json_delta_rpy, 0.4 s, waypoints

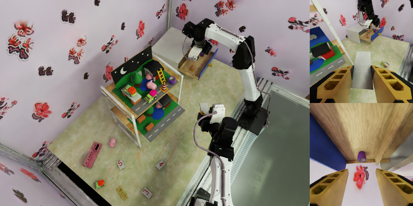R 424 -450 160, 0 -50 -86, 100 -1 0, 57. L 185 -32 231, 67 -65 -36, -72 -68 -12, 38. Camera 119 448 1024, 31 -42 -86, -81 -59 0

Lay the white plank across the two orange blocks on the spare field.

{"right": {"position": {"x": 0.0, "y": -0.1, "z": 0.1}, "grip": 0.62}, "left": {"position": {"x": 109.8, "y": 157.7, "z": 27.2}, "rotation": {"roll": -7.4, "pitch": 4.0, "yaw": 29.2}, "grip": 0.29}}
